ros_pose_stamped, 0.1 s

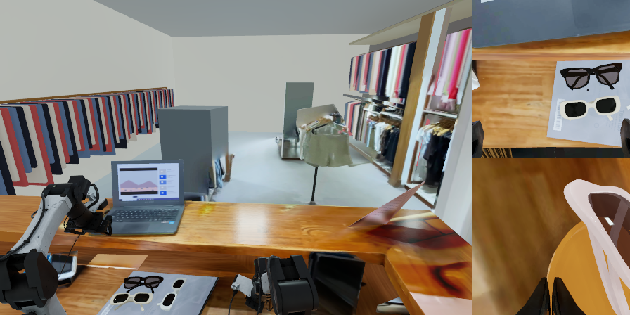R 292 -221 31, 52 29 -80, 84 -34 42, 6. L 276 351 317, 48 -1 -88, 1 -100 1, 98. Camera -476 -219 852, 95 7 -30, 7 -100 0
right_pose: {position: {x: 0.2918, y: -0.2212, z: 0.0311}, orientation: {x: 0.756, y: 0.573, z: 0.313, w: 0.042}}
right_gripper: {position: 0.0056}
left_pose: {position: {x: 0.2760, y: 0.3512, z: 0.3171}, orientation: {x: 0.968, y: 0.004, z: 0.250, w: 0.005}}
left_gripper: {position: 0.0982}

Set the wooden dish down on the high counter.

right_pose: {position: {x: 0.2993, y: -0.2185, z: 0.0470}, orientation: {x: 0.749, y: 0.566, z: 0.342, w: 0.044}}
right_gripper: {position: 0.0028}
left_pose: {position: {x: 0.2761, y: 0.3512, z: 0.3173}, orientation: {x: 0.968, y: 0.004, z: 0.250, w: 0.005}}
